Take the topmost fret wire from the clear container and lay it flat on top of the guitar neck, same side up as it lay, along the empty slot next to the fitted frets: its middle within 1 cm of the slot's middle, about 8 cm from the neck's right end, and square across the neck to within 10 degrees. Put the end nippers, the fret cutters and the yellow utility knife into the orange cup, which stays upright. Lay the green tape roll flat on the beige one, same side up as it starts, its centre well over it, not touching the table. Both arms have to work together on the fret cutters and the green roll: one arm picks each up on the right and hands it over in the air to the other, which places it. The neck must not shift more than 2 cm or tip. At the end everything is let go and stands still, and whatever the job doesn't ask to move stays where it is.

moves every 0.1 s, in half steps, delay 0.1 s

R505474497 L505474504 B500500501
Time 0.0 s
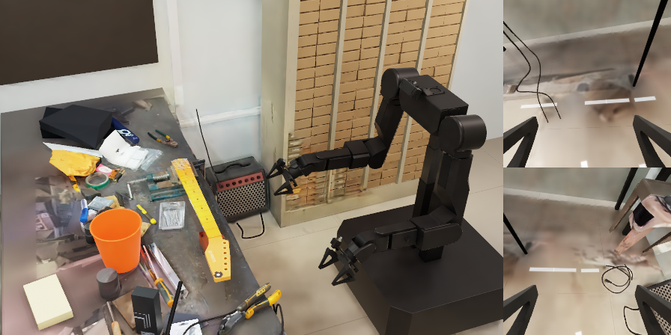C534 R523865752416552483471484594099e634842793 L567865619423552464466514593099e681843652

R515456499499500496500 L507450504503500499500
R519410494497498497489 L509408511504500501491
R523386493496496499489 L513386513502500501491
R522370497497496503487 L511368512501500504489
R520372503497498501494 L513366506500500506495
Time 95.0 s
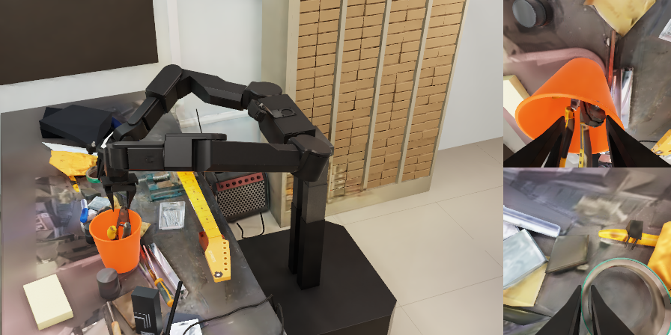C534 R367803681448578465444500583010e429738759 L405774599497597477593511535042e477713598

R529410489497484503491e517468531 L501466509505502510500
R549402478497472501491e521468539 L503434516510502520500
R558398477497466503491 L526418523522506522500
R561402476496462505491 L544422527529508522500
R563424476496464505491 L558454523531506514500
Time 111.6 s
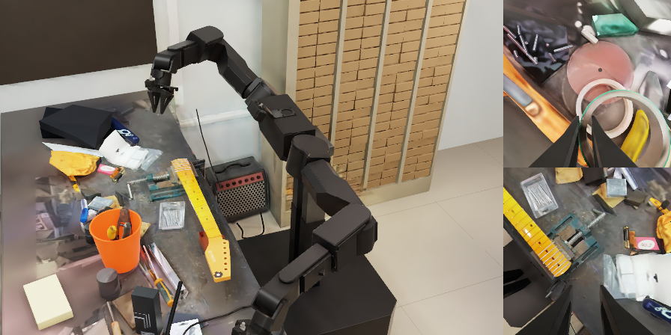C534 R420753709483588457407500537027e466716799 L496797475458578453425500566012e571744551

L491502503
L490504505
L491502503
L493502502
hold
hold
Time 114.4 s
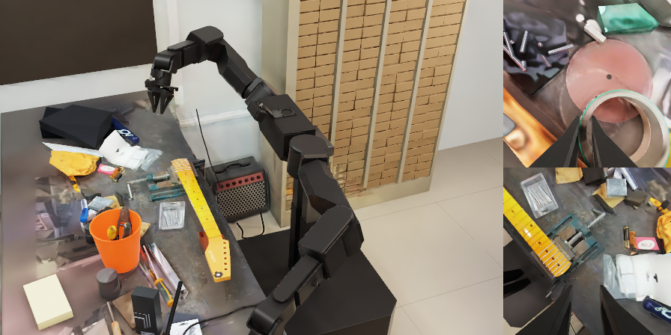C534 R420753709483588457407500537027e466716799 L493807469458578454425499566012e560744549

L503512499
L501512498
L500512500
L500512500
L500500500500500500490
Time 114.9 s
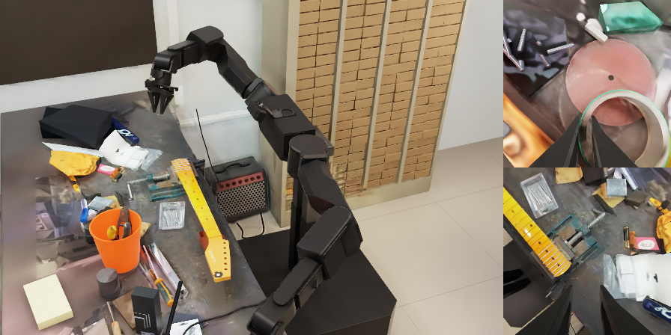C534 R420753709483588457407500537027e466716799 L493809469457577453425498566012e559744548

hold
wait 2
L500500500500500500514
L500500500500500500511
L500500500500500500510
hold
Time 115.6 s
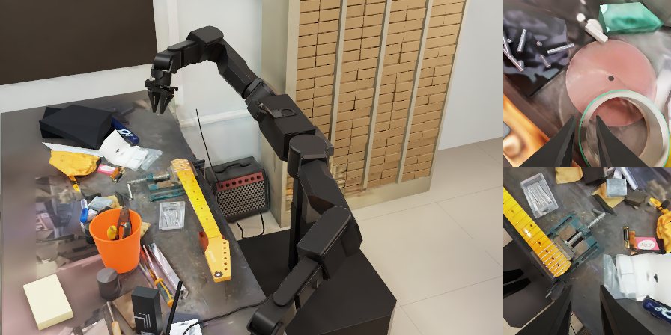C534 R420753709483588457407500537027e466716799 L493809468457577453425498566022e559744548

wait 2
L507474511
L516450520
L523422533500502506500
L530412535497500508500
L533404547497502509500
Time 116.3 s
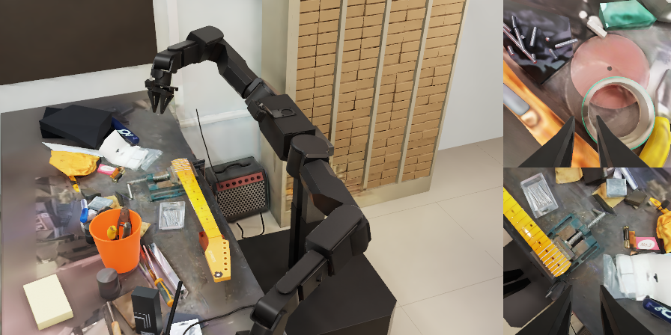C534 R420753709483588457407500537027e466716799 L498802472461580454424501565022e568744550

L533398559499504508500
L530398556499504510500
L528406549497502509500
L513442530496502507500
L503468511496502507500
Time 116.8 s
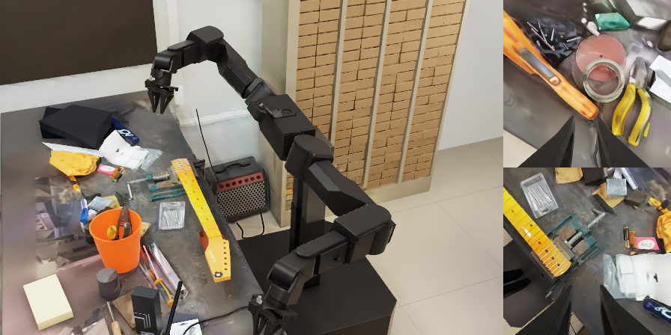C534 R420753709483588457407500537027e466716799 L507782484459579455425499566022e585748556

L502488501
L504492499
L504492499
L504492499
L505492497
L505494497
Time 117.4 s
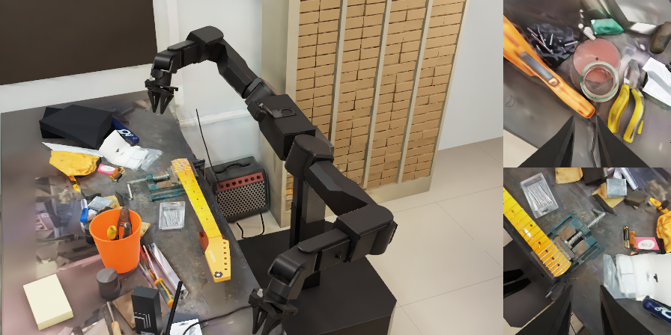C534 R420753709483588457407500537027e466716799 L506780485458578454425499567022e587748557

L503496499
hold
hold
hold
hold
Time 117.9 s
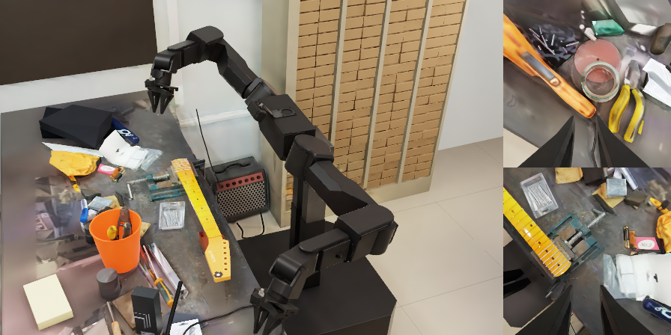C534 R420753709483588457407500537027e466716799 L507780485458578454425499566022e587749557

hold
hold
hold
hold
hold
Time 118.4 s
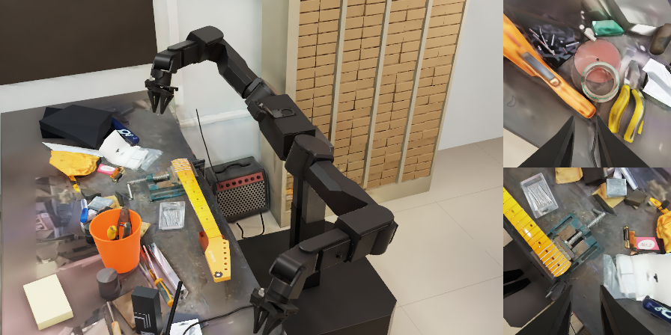C534 R420753709483588457407500537027e466716799 L507780485458578454425499566022e587749557

hold
hold
hold
hold
hold
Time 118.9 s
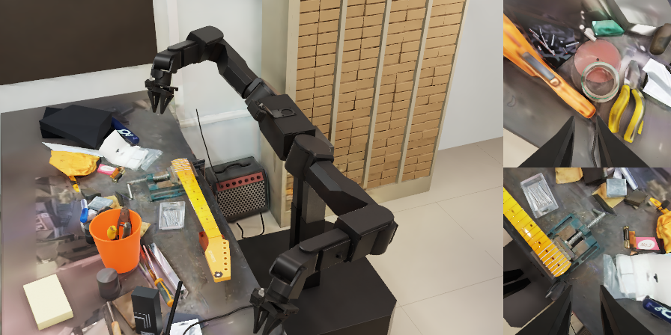C534 R420753709483588457407500537027e466716799 L507780485458578454425499566022e587749557

done
